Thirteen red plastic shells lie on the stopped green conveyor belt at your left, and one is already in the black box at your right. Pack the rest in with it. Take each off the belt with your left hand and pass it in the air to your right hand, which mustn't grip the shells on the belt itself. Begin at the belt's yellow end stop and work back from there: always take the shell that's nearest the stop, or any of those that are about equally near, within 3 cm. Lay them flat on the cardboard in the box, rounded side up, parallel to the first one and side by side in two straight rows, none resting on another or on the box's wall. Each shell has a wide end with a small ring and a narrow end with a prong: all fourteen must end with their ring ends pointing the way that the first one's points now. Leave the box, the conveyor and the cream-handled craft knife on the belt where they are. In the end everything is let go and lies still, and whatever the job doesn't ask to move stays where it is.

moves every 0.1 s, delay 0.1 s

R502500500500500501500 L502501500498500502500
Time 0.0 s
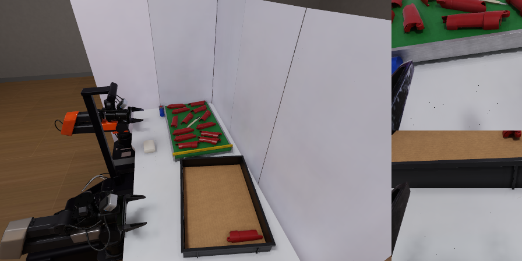C536 R457663360598505520519514403094 L422663520598510517516513402093

R504501500499501503500 L503503501496499506500
R508501502497500506500 L509498502490498511500
R513501501496501508500 L514494504486497515500
R518500503496501510500 L526489507483495518462
R522500504495500511500 L534485508481495519462
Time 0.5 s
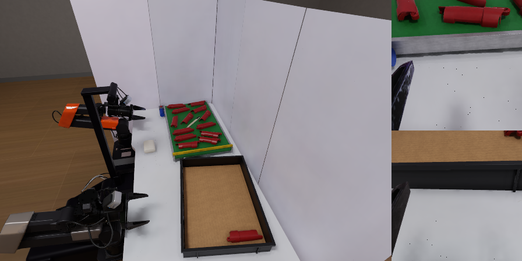C536 R460662361597510521519513403094 L427661521595526516517500401086

R526500503494501511500 L545486512483492519476
R528501508495499512500 L553488504485496518495
R531502507495500511500 L561496486490503517500
R533501507495500510500 L563500482495502516500
R535503507495500510500 L561506463499506514500
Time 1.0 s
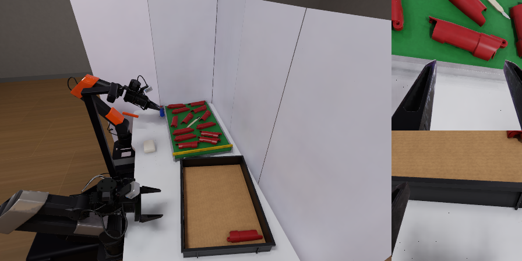C536 R473658364595523520519509402094 L450654522583554514528482406055

R537504507495500509500 L557509454502506511500
R539507508495500508500 L548513442504508509500
R540508508496500507500 L541515438506507507500
R540511510496500506500 L533516432506508504500
R541512510496500506500 L527517429506508503500
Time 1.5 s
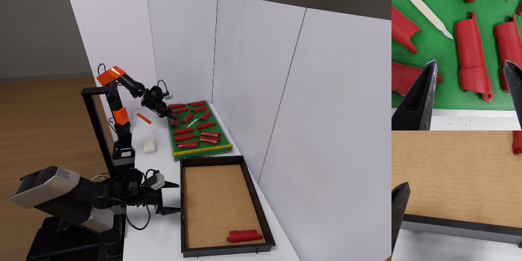C536 R490657368593531520519505402094 L475657499576564512524490403055

R538515511496499506500 L519518431506507502500
R537515510496500505500 L513519435505506501500
R531515509497500504500 L507518445504505501500
R526513508497500503500 L504517455504504500500
R514511503498500502500 L501510475503502500500
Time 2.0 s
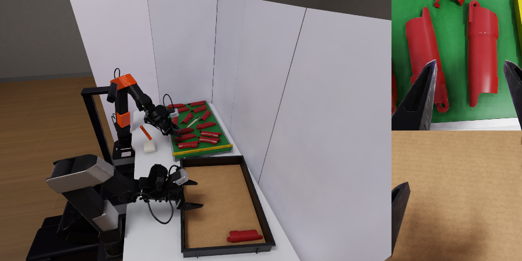C536 R506659373592535520520502402094 L483663472576564511516497401055

R505507500 L500505491
R500504498
R499503498
R499502499
R500502499
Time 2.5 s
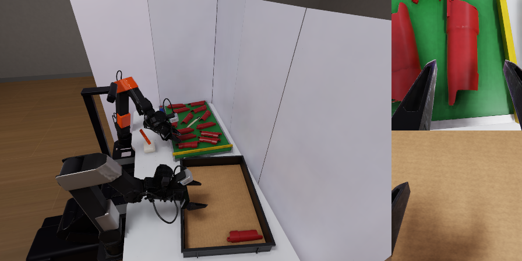C536 R509661374591536519520501402094 L483666465576564510514499401055

R500502498
R500501498
R500501498
hold
R500501499
R499502499
R499502499
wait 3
R500501499499500501463 L499505501
R500501499500500501463 L498510502
R500500499500500500477 L498519503
R501499499500501500495 L498524503
